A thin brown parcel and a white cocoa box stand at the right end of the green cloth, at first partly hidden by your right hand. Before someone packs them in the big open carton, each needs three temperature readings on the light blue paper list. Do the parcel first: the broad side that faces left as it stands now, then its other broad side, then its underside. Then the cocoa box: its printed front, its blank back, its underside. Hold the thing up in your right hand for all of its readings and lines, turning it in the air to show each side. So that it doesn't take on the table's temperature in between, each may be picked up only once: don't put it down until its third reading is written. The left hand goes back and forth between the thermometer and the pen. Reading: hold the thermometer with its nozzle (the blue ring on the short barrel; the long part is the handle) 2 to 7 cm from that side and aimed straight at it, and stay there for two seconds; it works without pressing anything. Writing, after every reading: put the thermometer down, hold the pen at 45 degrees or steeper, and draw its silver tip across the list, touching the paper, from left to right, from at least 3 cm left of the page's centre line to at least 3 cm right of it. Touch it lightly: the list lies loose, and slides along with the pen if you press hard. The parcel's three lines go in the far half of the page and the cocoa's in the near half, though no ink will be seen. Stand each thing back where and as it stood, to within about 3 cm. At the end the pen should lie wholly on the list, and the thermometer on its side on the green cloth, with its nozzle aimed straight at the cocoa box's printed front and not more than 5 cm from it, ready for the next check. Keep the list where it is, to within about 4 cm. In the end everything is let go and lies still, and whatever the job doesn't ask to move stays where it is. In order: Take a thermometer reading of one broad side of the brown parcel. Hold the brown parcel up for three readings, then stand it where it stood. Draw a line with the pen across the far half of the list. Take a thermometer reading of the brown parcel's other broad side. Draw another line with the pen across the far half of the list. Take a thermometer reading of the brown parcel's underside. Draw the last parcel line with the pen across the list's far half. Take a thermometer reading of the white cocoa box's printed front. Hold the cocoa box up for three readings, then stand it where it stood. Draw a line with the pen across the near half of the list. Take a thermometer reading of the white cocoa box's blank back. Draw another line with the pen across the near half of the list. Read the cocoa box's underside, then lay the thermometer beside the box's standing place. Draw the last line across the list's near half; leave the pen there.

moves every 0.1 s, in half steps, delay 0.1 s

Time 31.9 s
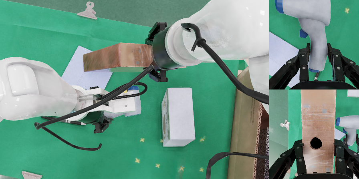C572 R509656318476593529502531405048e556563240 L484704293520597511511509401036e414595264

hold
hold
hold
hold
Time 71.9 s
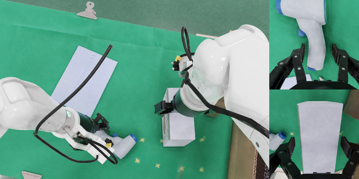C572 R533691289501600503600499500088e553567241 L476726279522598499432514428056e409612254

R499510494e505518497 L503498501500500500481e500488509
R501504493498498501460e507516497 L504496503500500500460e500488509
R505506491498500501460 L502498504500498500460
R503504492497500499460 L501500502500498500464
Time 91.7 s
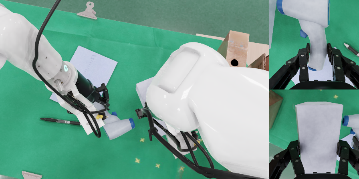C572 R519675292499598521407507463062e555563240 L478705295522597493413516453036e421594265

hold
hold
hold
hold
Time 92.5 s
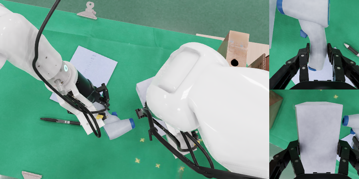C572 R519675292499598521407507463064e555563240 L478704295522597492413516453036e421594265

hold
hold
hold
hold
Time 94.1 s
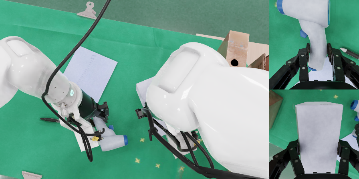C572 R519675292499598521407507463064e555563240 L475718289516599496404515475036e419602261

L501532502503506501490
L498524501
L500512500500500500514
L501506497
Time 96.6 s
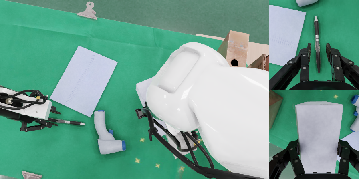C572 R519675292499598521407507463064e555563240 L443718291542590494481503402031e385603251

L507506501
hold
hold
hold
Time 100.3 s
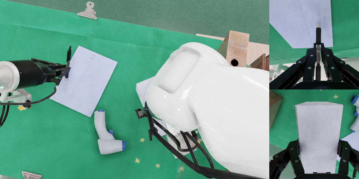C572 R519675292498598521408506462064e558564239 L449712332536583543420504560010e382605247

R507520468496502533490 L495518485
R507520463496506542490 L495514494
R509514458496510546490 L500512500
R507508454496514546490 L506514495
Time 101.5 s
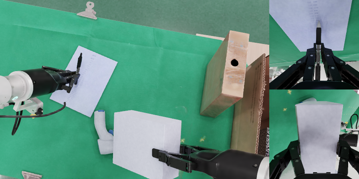C572 R520676264425560529434430474062e594592189 L457715328536583544419504559010e385609246

R491516449490504538490 L538506477
R483510461492500529490 L537506475
R485498483496500515490 L537506475
R485492496499500507490 L536506478
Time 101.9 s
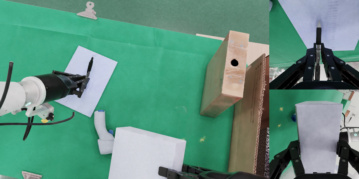C572 R521681254415545527449416481062e589603192 L465716324536583544420503559010e388611246

R491488504 L529506482
R495492503 L523506482
R494492501 L509484487494494496490
R494492501 L501464488488488495490
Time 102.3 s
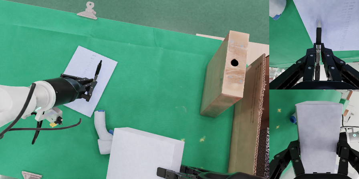C572 R521681254414544528451415481062e588604192 L470716321536583543419504559010e391613246

R494492501 L481464480469460482490
R494492501 L465478466448434470490
R495492503 L456496450439426472490
R495492503 L458502449441424475490
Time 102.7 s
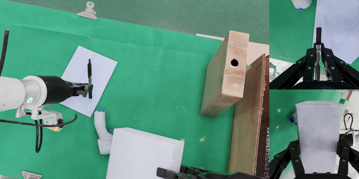C572 R521681254414544527451415481062e588604192 L466711315536588532408530524010e389609248

R494492501 L462510445443424479491
R494492501 L460516446443420483491
R495492503 L463524447444420490491
R495492503 L466528448446420490491
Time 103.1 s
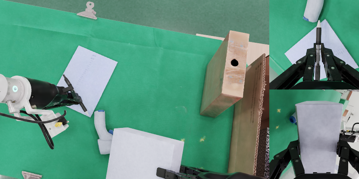C572 R520681254414544527451415481062e588604192 L458713305536592515420538455010e388608248

R496492502 L469532446447418492491
R496492502 L465540441447418497491
R495492503 L473542453455430500491
R495492503 L483542466462442500491
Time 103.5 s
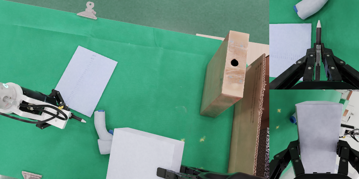C572 R521681254414544527451415481063e588604192 L451721294535594501465514408010e390610248

R495492503e502492508 L494532483478468500491
R494492501e502490508 L502520495493492499491
R497492504 L505508502500500500517
R497492504 L504502500500500500517
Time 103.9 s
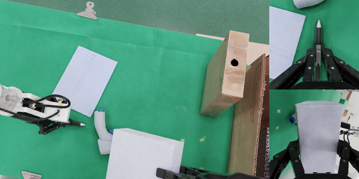C572 R520681254414544527451415481064e588603193 L449727291535594495483501401011e394611249

R495492503 L502500499500500500513
R493490503
R495490503
R496492502
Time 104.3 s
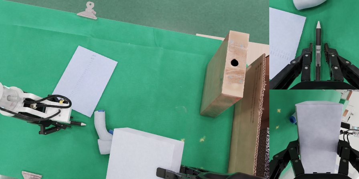C572 R520681254414544527451415481064e588603193 L450727291535593495483502401025e394611249

R496492500
R494492501 L488474499502504499500
R494492501 L480446501506510499500
R495494503 L504438498525546497508
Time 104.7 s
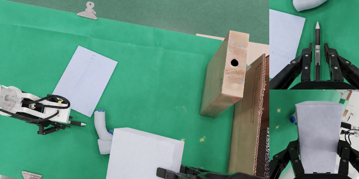C572 R520681254414544527451415481064e588603193 L449723290535593496481503402025e392610249

R495494503 L534442492541578493508
R494492501 L558460483544588494514
R494492501 L566474486545586496510
R496492500 L576492487547582497514e507520488
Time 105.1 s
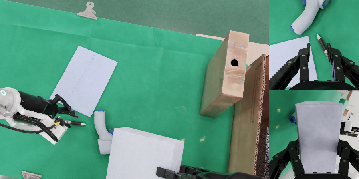C572 R520681254414544528451415481064e588603193 L457713290539592502434529431037e385608246

R496492500 L578508487548580499509e514528487
R494492501 L556522491531554500505
R494492501 L535528499517528498500
R496492502 L513520500507512501500
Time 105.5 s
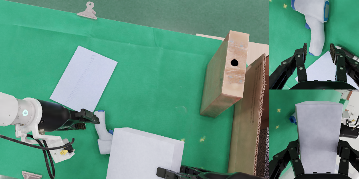C572 R520681254414544528451415481064e588603193 L470714288542590509412543480048e387612245

R496492502 L503510496
R494492501
R492492502
R494492501
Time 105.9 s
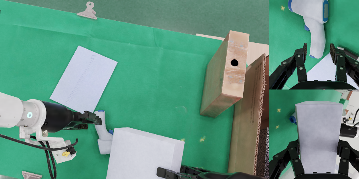C572 R520681254414544528451415481064e588603193 L471716288542590509411543483048e388613244

R496494502
R496494502
R494492501
R493492499
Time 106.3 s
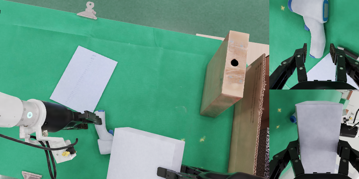C572 R521681254414544528451415481064e588603193 L471716288542590509411543483048e388613244

R494492501
R496494502
R496494500
R494492501
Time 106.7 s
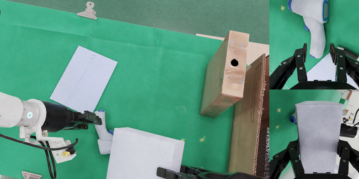C572 R521681254414544528451415481064e588603193 L471716288542590509411543483048e388613244

R494492501
R496494500
R496494500
R496492500 L507516501
R496492500 L514530502
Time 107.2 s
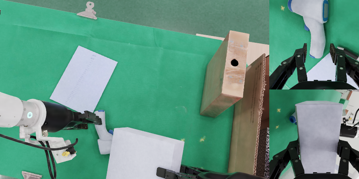C572 R520681254414544528451415481064e588603193 L471717288542590509411543483048e389614244

R494494501 L521540501499502498500
R494494501 L521542503
R494494501 L514528502499500498500
R494492501 L510514497
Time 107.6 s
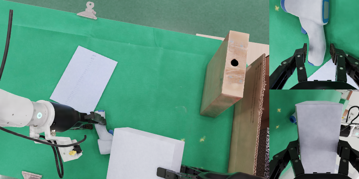C572 R521681254414544528451415481064e588603193 L475724289542590508411543485048e393616244

R494492501 L504506500500500500489
R494494501 L504506500500500500489
R496494502 L503504501500500500460
R496494500 L501502502500500500461
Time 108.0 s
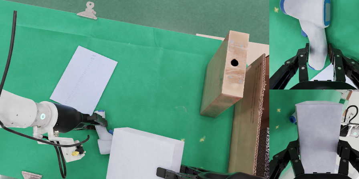C572 R521681254414544528451415481064e588603193 L476726289543590508411543485038e395617244

R493492499 L498500501500500500463
R494492501 L497500499500500500463
R494494501 L497502499500500500463
R494492501 L498486501
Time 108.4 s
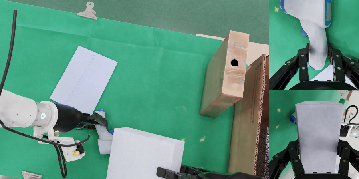C572 R521681254414544528451415481064e588603193 L476726289543590508411543485037e395617245

R494492501 L498472501
R496494502 L496452506506512486490
R496494502 L493440508511526472490
R494492501 L477446513513524467490
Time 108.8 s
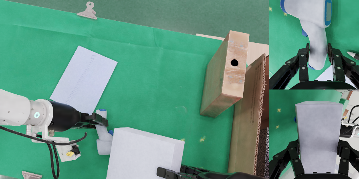C572 R521681254414544528451415481064e588603193 L476719289549587507413550495037e391615244

R493492499 L481454516512520465490
R494492501 L488472508505510478490
R496494502 L493470508506508479490
R496494500 L492460511514516473490
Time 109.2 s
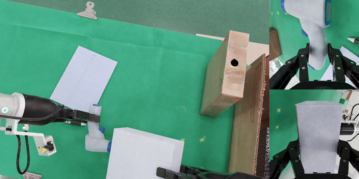C572 R520681254414544528451415481064e588603193 L473711291566575505425565513037e386614242

R494492501 L487466511507510479490
R494492501 L497470508501504484490
R496492500 L507478505502502490490
R496492500 L504490503
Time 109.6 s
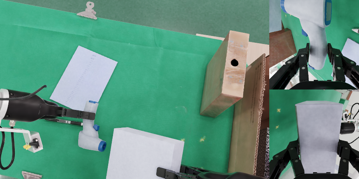C572 R520681254414543527451415481064e588603193 L471705292575566503435573523037e388614244

R496494500 L503496501
R495494503
R495494503
R494492501
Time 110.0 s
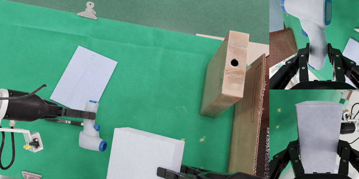C572 R521681254414544528451415481064e588603193 L471705292576565503436573523037e388614244

R494492501
R494492501
R494492501
R494492501
R496492500
R496492500
R496492500
R494494501
R495494503
R494494501
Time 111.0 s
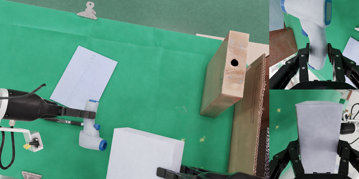C572 R521681254414544528451415481064e588603193 L471705293576565504436573523037e388613244

R494492501
R496492500
R496492500
R496492500
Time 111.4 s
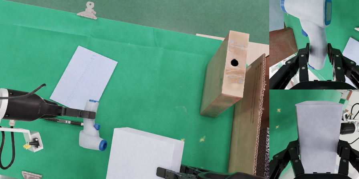C572 R520681254414544528451415481064e588603193 L471705293576565504436573523037e388614244

R494494501
R494494501
R496494500
R496492500
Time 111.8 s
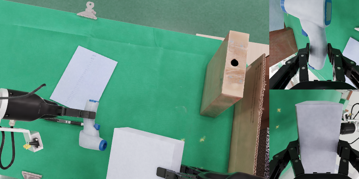C572 R520681254414544528451415481064e588603193 L471705293576565504436573523037e388614244

R494492501
R494492501
R494492501
R496494500
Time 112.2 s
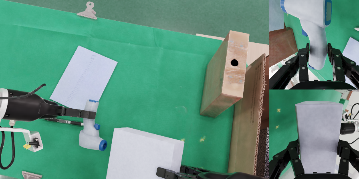C572 R520681254414544528451415481064e588603193 L471705293576565504436573523037e388614244

R496494500
R496494500
R494492501
R494492501
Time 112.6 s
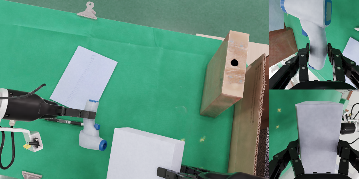C572 R521681254414544528451415481064e588603193 L471705293576565504436573523037e388614244

R494492501
R494492501
R494492501
R494492501
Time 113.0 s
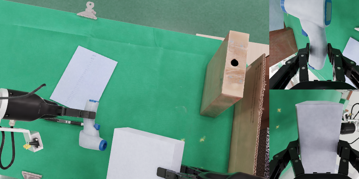C572 R521681254414544528451415481064e588603193 L471705293576565504436573523037e388614244

R494494501
R496494500
R496496502
R496496502
R513482500485506501490 L513514505498498505490
R533468499469514500490 L529530510498496510490
R549462509454526493490 L564536513494492519490
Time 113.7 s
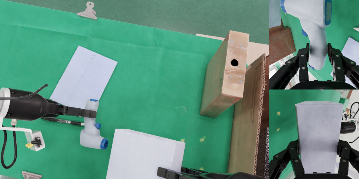C572 R522679254415545526451413491064e590600193 L472706294574567505434572520037e390614245

R553464512444534490490 L587538515489486528490
R546468518446538489490 L608524516489484532490
R540478523446542489490 L607518515485480534490
R527486524447544488490 L588532513488482535490
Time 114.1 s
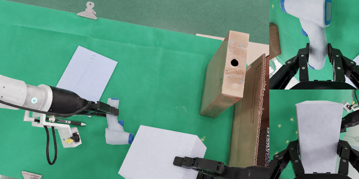C572 R531674255425561525451423542064e596586189 L488714296559581505419559501037e399614249

R521490530452544488490 L575542512493486530490e634476542
R515496535454546487490 L538544504496492520490
R511500537454550487490 L512538501500498509490
R503502538458550487490 L498528501
